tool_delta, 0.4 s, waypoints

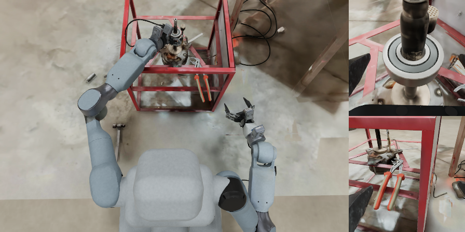R 310 970 395, -28 26 92, 95 -4 30, 101. L 18 975 804, 49 50 72, 83 0 -56, 101. Camera 1514, 1 95 31, 100 -1 0

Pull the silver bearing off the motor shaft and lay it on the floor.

L501497499500500500459
